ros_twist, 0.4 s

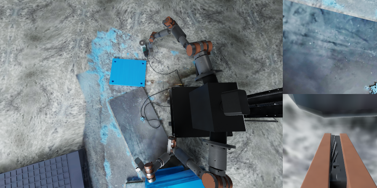R 304 -801 54, 0 -1 -100, 22 -98 1, 0. L 467 440 360, 29 -1 -96, 58 -80 19, 72. Camera 444 62 1497, -1 -21 -98, -100 3 0

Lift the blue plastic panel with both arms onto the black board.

right_twist: {linear: {x: 0.003, y: 0.016, z: 0.048}, angular: {x: 0.00, y: 0.00, z: 0.00}}
right_gripper: {position: 0.000}
left_twist: {linear: {x: 0.000, y: 0.000, z: 0.000}, angular: {x: 0.00, y: 0.00, z: 0.00}}
left_gripper: {position: 0.071}
